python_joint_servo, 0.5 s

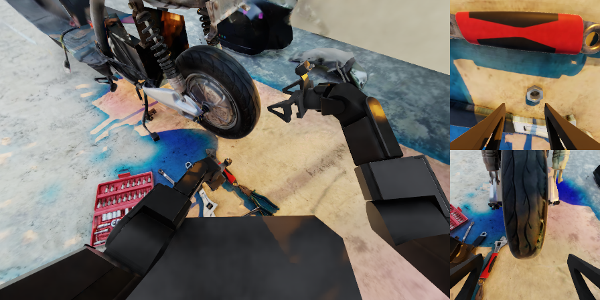R joints -26 23 10 -78 -38 47 46, 635 -155 391, 52 70 -49, 80 -61 -1, 99. L joints 19 0 -29 44 -3 -22 -58, 482 75 45, 2 0 -100, -75 -66 -2, 48. Torso joints 320. Base. Camera 221 24 785, 50 -1 -87, -2 -100 0
right.servo_j([-0.453, 0.394, 0.180, -1.366, -0.663, 0.812, 0.807])
right.gripper.move(0.099)
left.servo_j([0.338, 0.000, -0.501, 0.777, -0.059, -0.391, -1.013])
left.gripper.move(0.048)
torso.move(0.320)
base.move(0.000, 0.000, 0.000)

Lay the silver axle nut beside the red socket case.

right.gripper.move(0.100)
left.servo_j([0.334, 0.000, -0.541, 0.783, -0.034, -0.393, -1.030])
left.gripper.move(0.049)
